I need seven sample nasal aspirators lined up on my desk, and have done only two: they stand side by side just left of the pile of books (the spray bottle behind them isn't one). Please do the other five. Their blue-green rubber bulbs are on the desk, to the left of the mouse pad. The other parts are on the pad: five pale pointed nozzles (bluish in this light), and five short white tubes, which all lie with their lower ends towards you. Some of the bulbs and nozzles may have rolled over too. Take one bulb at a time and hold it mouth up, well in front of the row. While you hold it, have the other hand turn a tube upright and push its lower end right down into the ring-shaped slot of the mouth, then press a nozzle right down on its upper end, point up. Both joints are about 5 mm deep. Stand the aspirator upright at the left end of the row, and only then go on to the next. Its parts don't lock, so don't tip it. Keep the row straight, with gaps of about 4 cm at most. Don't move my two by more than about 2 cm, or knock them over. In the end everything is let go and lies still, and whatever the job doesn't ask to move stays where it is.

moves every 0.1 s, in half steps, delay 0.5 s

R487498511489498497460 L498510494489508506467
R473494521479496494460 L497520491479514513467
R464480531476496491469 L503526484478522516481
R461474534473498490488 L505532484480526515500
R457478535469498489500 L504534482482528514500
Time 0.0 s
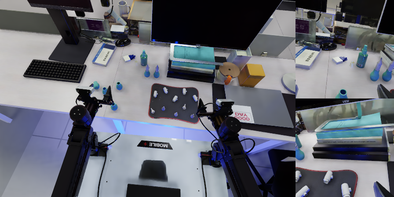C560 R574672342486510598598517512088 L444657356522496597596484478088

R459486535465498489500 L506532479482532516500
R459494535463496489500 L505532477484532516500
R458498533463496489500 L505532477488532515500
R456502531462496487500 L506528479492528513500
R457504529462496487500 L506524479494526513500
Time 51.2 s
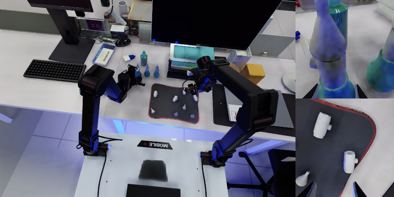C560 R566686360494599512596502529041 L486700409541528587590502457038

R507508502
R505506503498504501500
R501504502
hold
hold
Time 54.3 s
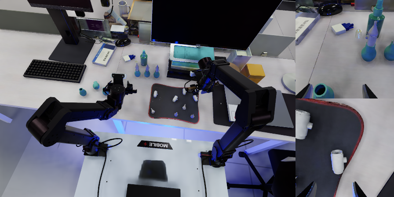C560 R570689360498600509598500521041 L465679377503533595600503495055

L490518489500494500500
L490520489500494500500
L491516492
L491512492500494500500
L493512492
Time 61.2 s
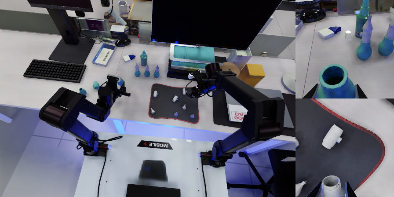C560 R564689362472591529586511551023 L463683380530524592595501469038

R454462500520482517490 L531480479500528500490
R454462500520482515490 L531482479502528499490
R445456499523480518490 L536480475502534499490
R454462500518482517490 L529480480504528499490
R452460501519482519490 L530482477502528499490
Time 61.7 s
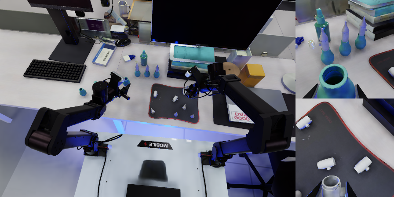C560 R552678362448577538571513570023 L474675373559526576579502438038

R441458499523480520490 L536482475503534501490
R449462498518482517490 L529484480502528499490
R449460500519482519490 L530488477502530499490
R441458499521480520490 L535486474502536499490
R451466497518484517490 L529486478502528499490
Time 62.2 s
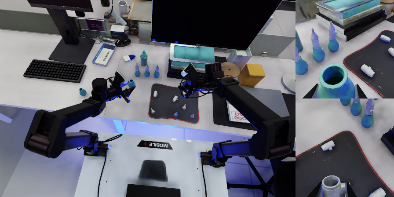C560 R541670361434563540558510581023 L482672367576526560562501421038

R449466498519482519490 L521490480502524499490
R438462497522478522490 L522490482502524499490
R451468497518482517490 L517488488502518499490
R453470497518484517490 L511490490502512499490
R441468494521480520490 L510490492501512497490
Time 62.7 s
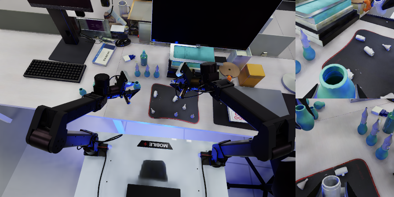C560 R529663361421548538545503589023 L489670362588527540541501409038

R430466492527474525490 L508490493501510497490
R430464492530472526490 L507490496503508497490
R434470490530474526490 L504492499
R440474490528474527490 L502490499
R462480494519484519490 L502488499
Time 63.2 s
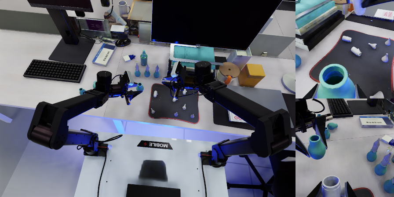C560 R517657360411532532532495595023 L493669359592527528529501404038

R468484494518486517490 L503488501
R466486494518484517490 L503488501
R466490492518484515490 L503488501
R477486495515490512490 L503490501
R482488496512492511490 L503490501
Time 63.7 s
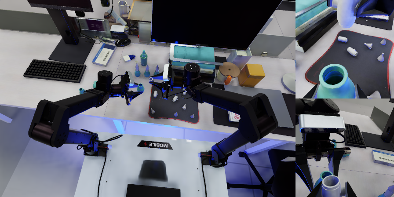C560 R502654359402510516514480597023 L493669358593527525526500403038

R484492497510492511490 L500492500
R482494496509492510490 L500492500
R484492497509492510490 L502492499
R486492496509492510490 L500494500
R489496497509494508490 L500494500
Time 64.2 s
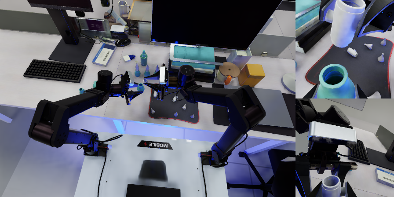C560 R496654358400499507507470595023 L493669358593526525526501403038

R491494497506496506490 L500494500
R493492498504498505490 L500494500
R496492501 L500494500
R496494501 L502494499
R496494501 L502496499
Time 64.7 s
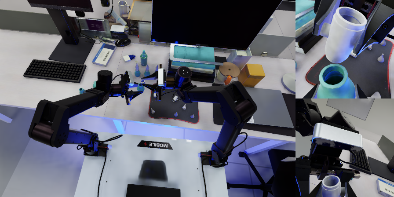C560 R492654357400493500503465593023 L493669358593526525525501403038

R498494501
R498494501
R498494501
R498494501
R498494501
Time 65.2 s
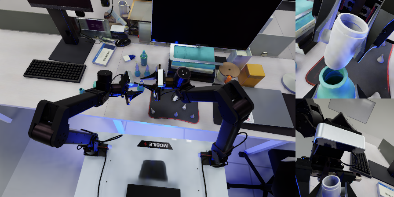C560 R491654357400492499502463593023 L493668358593526525525501403038

R498494501
R498496501
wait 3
R494504502501500497490
R490508501503500495490
R492510501502500493490
R496510501
